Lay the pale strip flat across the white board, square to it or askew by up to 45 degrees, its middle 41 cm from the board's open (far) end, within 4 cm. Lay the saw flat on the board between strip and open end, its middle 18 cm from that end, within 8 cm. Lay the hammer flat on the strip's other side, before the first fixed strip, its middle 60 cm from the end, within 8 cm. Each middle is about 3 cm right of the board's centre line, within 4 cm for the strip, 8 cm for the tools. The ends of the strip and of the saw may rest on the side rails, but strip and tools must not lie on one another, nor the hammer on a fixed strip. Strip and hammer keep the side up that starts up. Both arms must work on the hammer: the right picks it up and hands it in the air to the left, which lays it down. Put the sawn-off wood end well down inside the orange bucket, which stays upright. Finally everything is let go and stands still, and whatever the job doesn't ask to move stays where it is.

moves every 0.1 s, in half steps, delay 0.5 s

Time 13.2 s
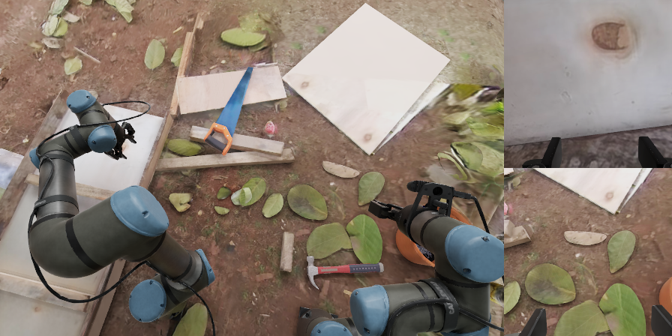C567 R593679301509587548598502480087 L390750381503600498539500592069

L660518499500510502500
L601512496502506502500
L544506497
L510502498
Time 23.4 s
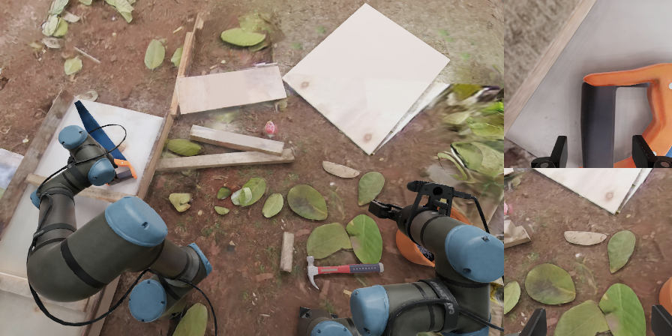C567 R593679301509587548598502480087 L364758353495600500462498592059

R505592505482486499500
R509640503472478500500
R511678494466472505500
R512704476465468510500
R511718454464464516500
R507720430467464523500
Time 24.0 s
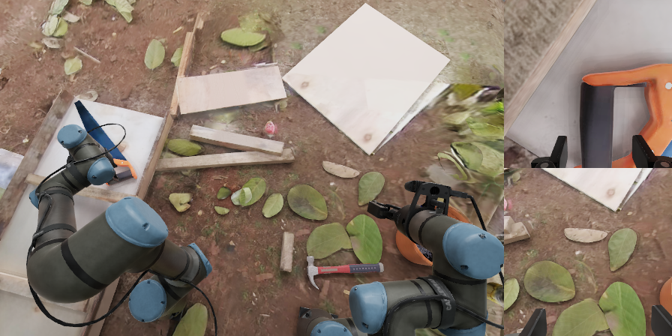C567 R593686301507589544599500483087 L364758354495600500462498592059

R498714411470466529500
R488696397477470532500
R478670390481472533500
R471640393487478532500
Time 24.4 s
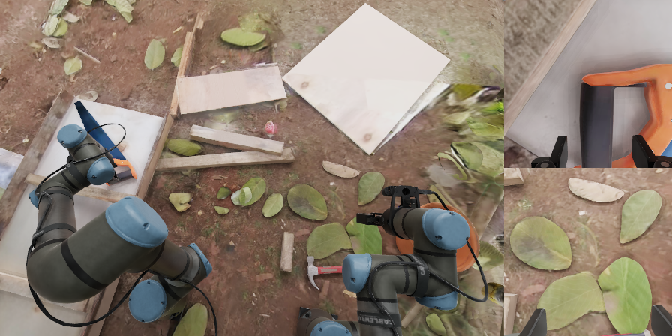C567 R595721298496597524600504503087 L364758354495600500462498592059

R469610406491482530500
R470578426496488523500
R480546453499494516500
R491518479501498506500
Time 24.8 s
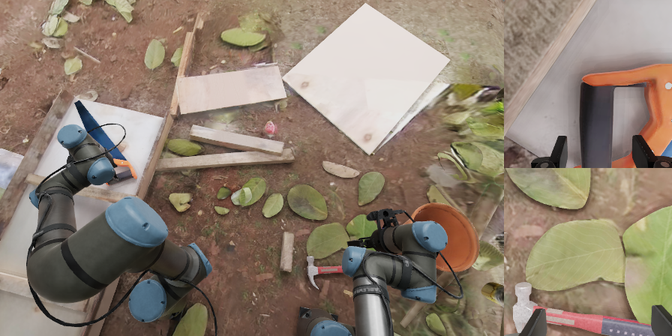C567 R594758280474596504595525520087 L364758354495600500462498592059

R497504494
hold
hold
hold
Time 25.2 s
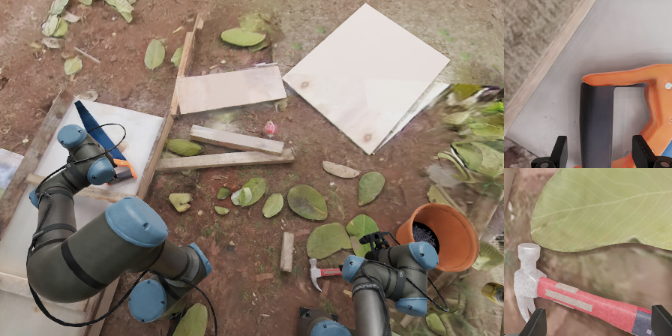C567 R589774265459591498587540527087 L364758354495600500462498592059

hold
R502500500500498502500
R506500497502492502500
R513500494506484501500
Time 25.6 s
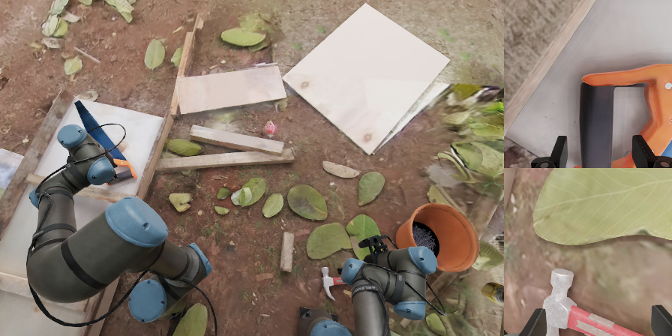C567 R588774265458591498587541527087 L364758354495600500462498592059

R519502491512476500500
R524502488514470500500
R528502485516464501500
R532502483518462501500
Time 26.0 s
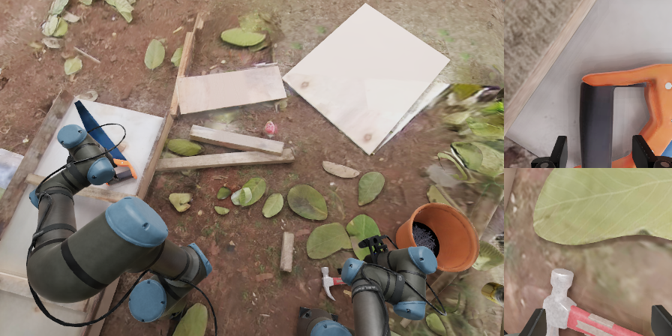C567 R589774264457590498586541529087 L364758354495600500462498592059

R531502481520460501500
R531502479520458501500
R529502479518458501500
R529502479516462501500
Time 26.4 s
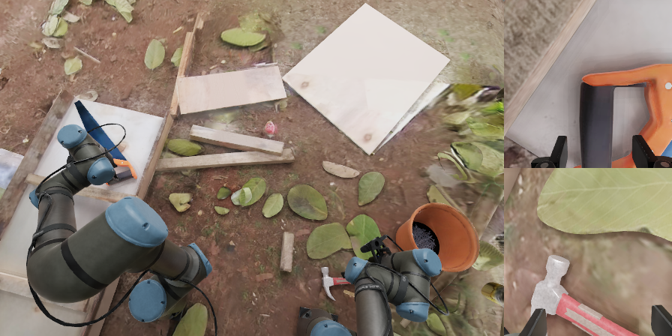C567 R592775262458591497579538547087 L364758354495600500462498592059

R525502480514466500500
R522500482512472500500
R516500487510478500500
R509500493506486501500
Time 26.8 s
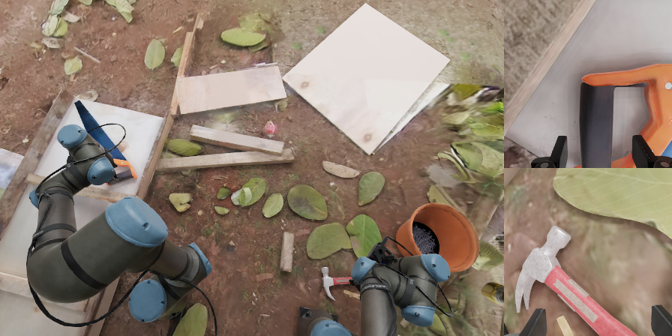C567 R598775258458591498563531571087 L364758354495600500462498592059

R504500497504494499500
hold
hold
hold
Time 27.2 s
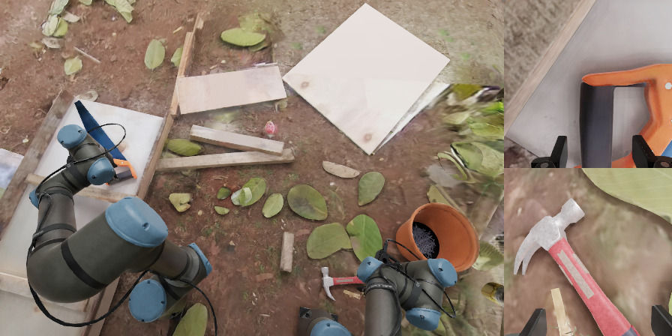C567 R602775255458591497548525584087 L364758354495600500462498592059

hold
R500500500514468502500
R500500500529438502500
R500500500539414502500
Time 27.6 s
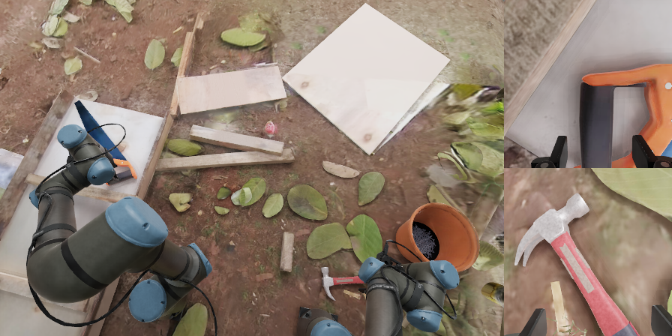C567 R602775255458591498546523586087 L364758354495600500462498592059

R502500500539416502500
R500512500525446502471
R500524498511478502471
R498532498500500500473
R500530498500500500491
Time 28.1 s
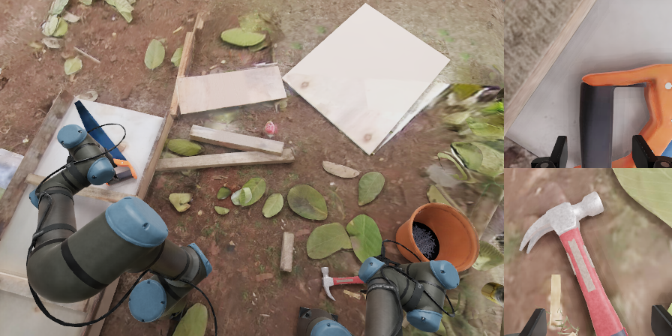C567 R602775255458591498517511598087 L364758354495600500462498592059

R500526500
R500524500
R498520500
R498516498
